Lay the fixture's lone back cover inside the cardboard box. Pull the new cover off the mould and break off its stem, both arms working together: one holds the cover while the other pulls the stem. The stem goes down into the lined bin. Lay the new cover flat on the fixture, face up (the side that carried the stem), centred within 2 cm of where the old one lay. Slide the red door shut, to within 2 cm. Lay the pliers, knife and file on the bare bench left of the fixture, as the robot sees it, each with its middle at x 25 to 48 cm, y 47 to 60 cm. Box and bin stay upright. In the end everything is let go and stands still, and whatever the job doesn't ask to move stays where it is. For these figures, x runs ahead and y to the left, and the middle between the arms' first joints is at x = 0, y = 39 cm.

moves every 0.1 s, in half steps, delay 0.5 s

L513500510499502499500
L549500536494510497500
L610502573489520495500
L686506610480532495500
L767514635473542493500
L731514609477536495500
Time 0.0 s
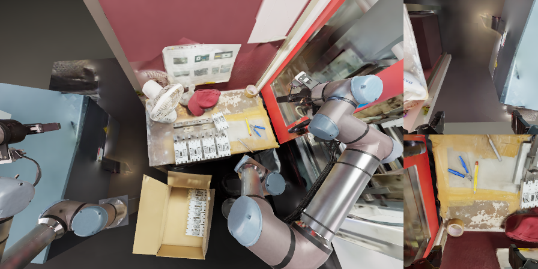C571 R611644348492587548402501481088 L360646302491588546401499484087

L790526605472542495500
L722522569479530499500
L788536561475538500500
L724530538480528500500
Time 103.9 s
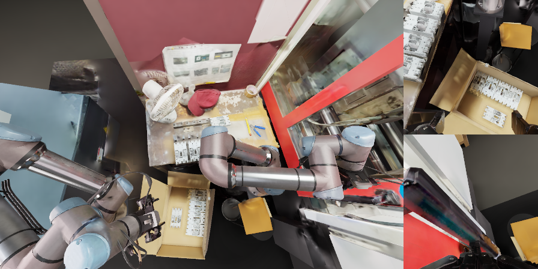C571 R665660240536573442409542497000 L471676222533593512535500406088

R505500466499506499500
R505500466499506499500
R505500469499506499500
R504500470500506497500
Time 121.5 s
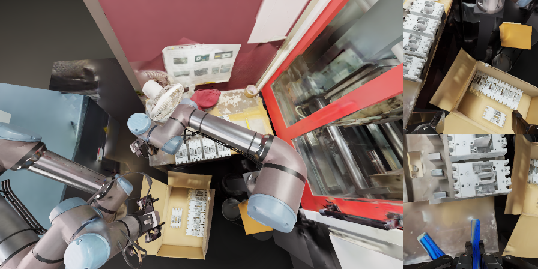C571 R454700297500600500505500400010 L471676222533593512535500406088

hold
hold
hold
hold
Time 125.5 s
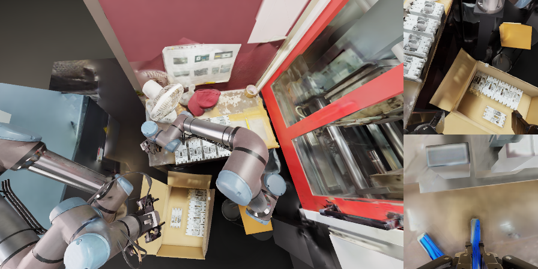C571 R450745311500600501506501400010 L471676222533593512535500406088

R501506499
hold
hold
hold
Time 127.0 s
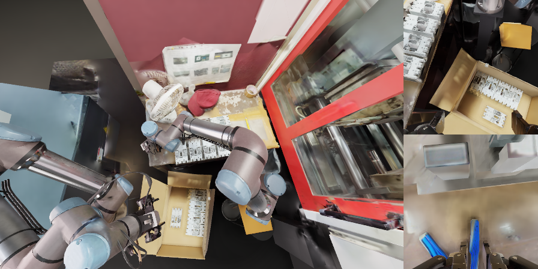C571 R451746311501600499506499400023 L471676222533593512535500406088

R500496500
hold
hold
hold
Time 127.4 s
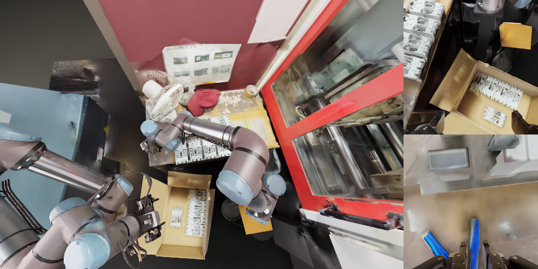C571 R451744311501600500506499400023 L471676222533593512535500406088

hold
hold
hold
R498476493
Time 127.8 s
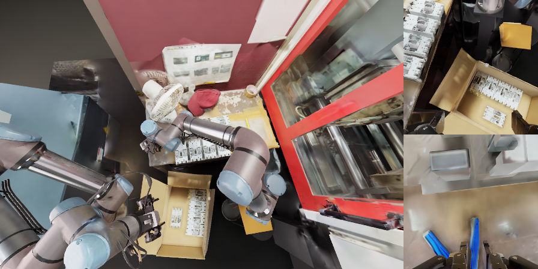C571 R450743311500600500506500400023 L471676222533593512535500406088

R497412475
R499332446
R507260421500502500500
R509292431
R520284422
R523322433
R519370449
R514414466
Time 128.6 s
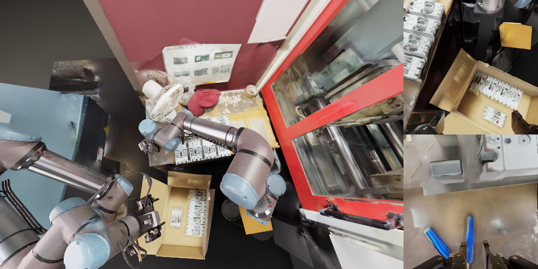C571 R450735308501600500506500400023 L471676222533593512535500406088

R507452481
R504476490
R501490496
hold
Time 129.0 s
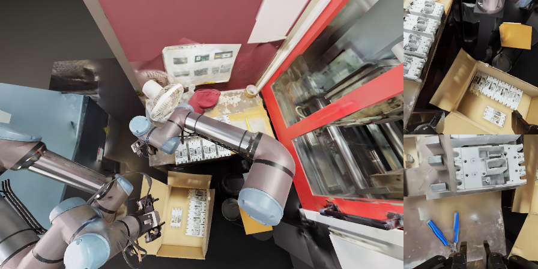C571 R452709299501600500505500400023 L471676222533593512535500406088

R497506503
R497508503
R499508504
R499508504
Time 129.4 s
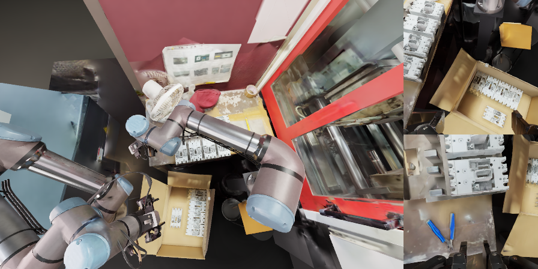C571 R454701296501600500505500400023 L471676222533593512535500406088

R499508504
R500508503
R501504501
hold
hold
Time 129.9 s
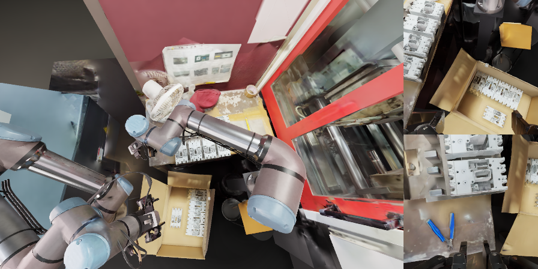C571 R453700296500600500505500400023 L471676222533593512535500406088

hold
R510498513500504497500
R536494549499512499500
R577488602499526499500
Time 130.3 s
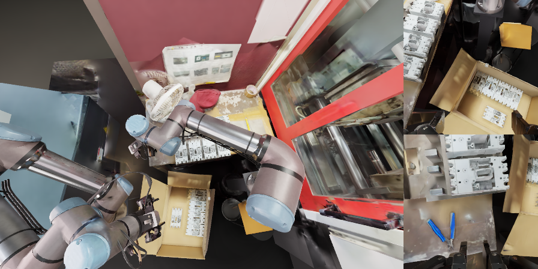C571 R453701296500600500505500400023 L471676222533593512535500406088

R632480660500544500500
R693474709501560501500
R666478674501552501500
R713478691501562501500
R662484637501546501500
R716486656501560501500
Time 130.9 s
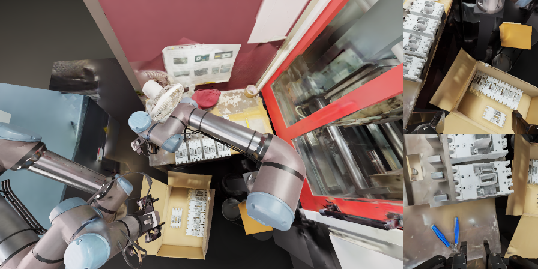C571 R457701302501600499500499400023 L471676222533593512535500406088

R669488613501546501500
R729490629501560501500
R677492593500546500500
R737494600500562500500
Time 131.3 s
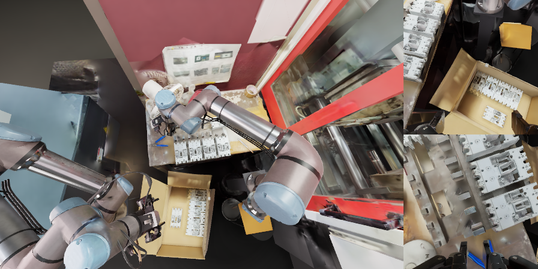C571 R479699325501600499477499403023 L471676222533593512535500406088

R780500592500574500500
R735500571501562501500
R763506556503570500500
R768510533503572500500
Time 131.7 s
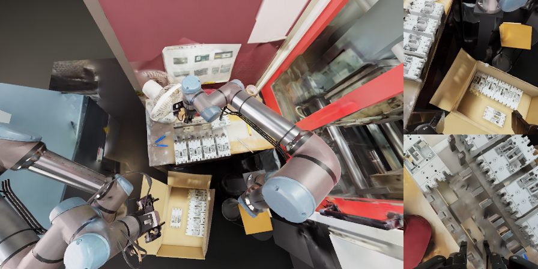C571 R502698341501600499457499410023 L471676222533593512535500406088

R711508520503558500500
R712512505503558500500
R695514491501556501500
R677516484500552500500
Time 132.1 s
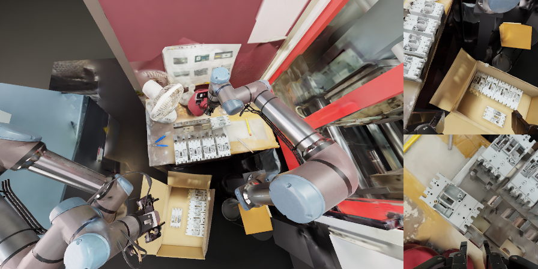C571 R532698352501600499434499425023 L471676222533593512535500406088

R640514482500542500500
R593510487500528500500
R554504491500516500500
R527500495501508499500
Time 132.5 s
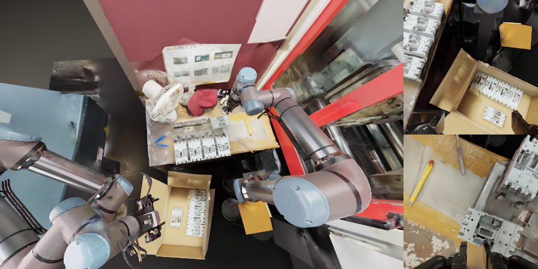C571 R560699355500600499417500444023 L471676222533593512535500406088

R513498498
R506498500
hold
hold
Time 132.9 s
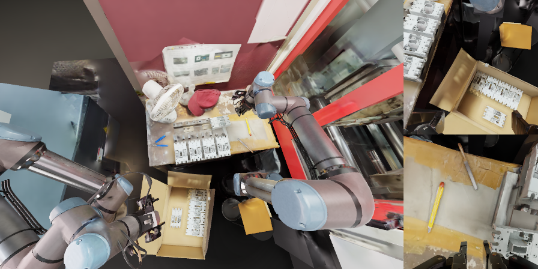C571 R578701354500600499408500460023 L471676222533593512535500406088

hold
R513514510501504501500
R549552527501514501500
R596602545501528501500
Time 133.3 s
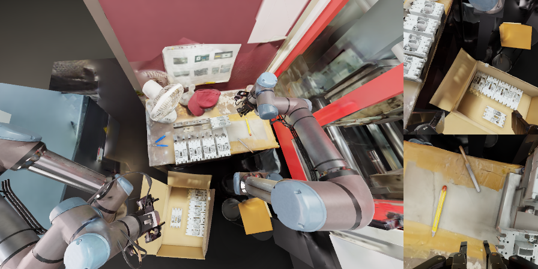C571 R580701353500600499407500462023 L471676222533593512535500406088

R637646554499538501500
R656662548499544501500
R639644534499538501500
R601604519499528501500
R561564509500516500500
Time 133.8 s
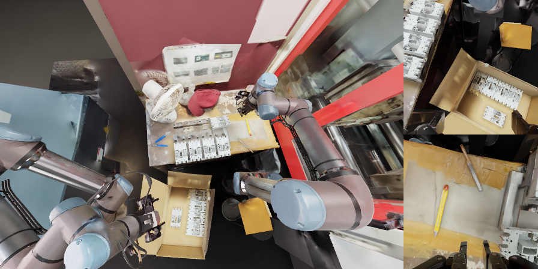C571 R582703354501600500406501465023 L471676222533593512535500406088

R531536502500508500500
R514518500
R506510500
R503506500
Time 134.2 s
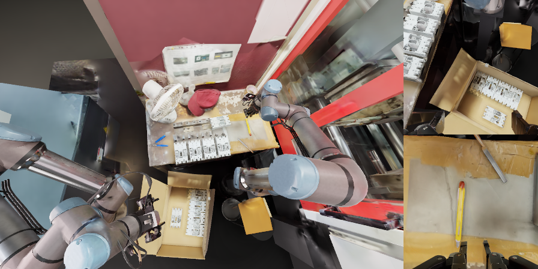C571 R599720361500600500402500480023 L471676222533593512535500406088

hold
hold
hold
hold
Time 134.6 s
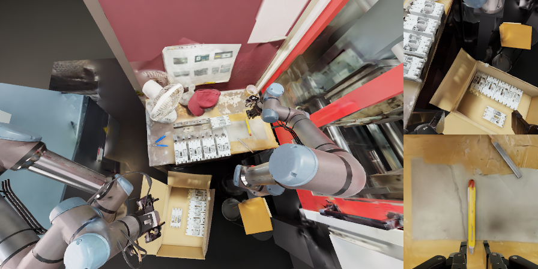C571 R605726361500600500401500485023 L471676222533593512535500406088

hold
hold
R500508494500500500517
R501520487500500500517
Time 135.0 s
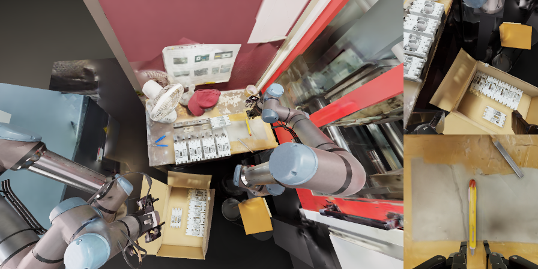C571 R605727361500600500401500486023 L471676222533593512535500406088

R501530482500500500517
R504536479500500500517
R505540477500500500507
R505534480
R504536479
R505536477
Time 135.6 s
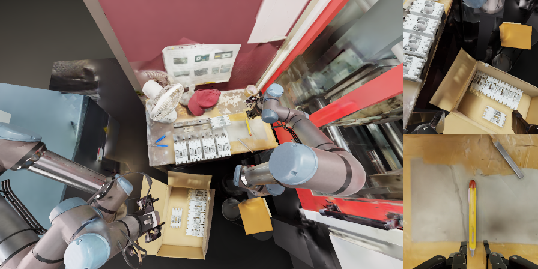C571 R605727361500600500401500485028 L471676222533593512535500406088

R505540477500498500500
R507542476
R507542476
R504536479
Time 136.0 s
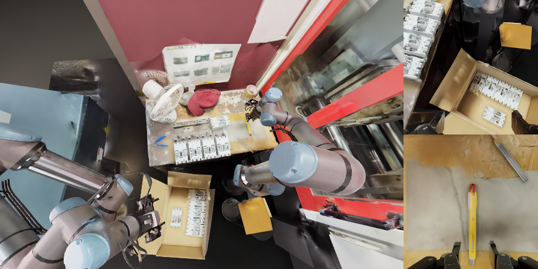C571 R605732358500600500401500485040 L471676222533593512535500406088

R504536484
R501536490
R501538496
R501530499
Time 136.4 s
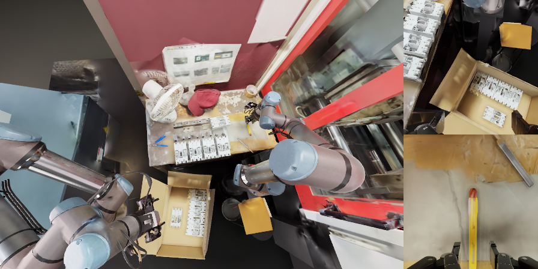C571 R606736355500600500401500485040 L471676222533593512535500406088

R501526499
R501522499
R501516499500500500460
R501510499500500500460
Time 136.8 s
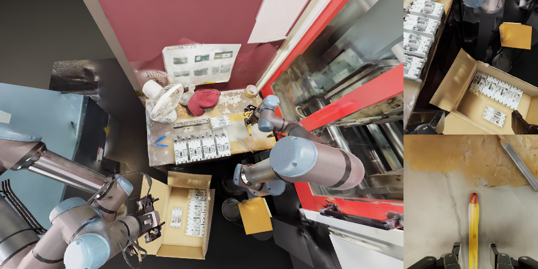C571 R606741353500600500401500484040 L471676222533593512535500406088

R500506500500500500460
hold
R500502500500500500471
R500502500500500500487
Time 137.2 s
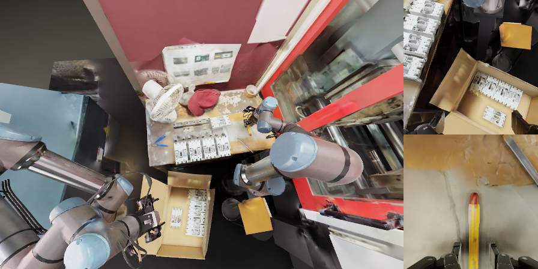C571 R606744353500600500401500484040 L471676222533593512535500406088

R500500500500500500489
R500500500500500500489
R500500500500500500489
hold
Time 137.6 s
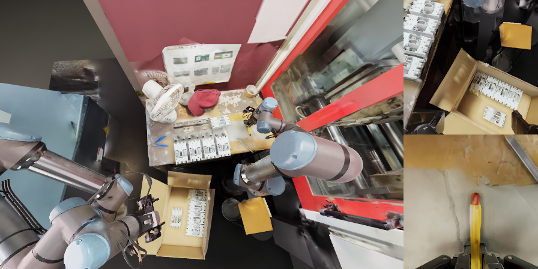C571 R606745353500600500401500484013 L471676222533593512535500406088

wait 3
R500488500
R500476500
R500464500
R501454501
R501450501
R501450501
R501462501
R501474501
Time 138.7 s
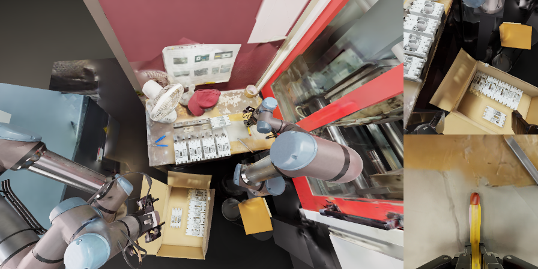C571 R606744353500600499401500484012 L471676222533593512535500406088

R501484501
R500490503
R500494503
R500496503
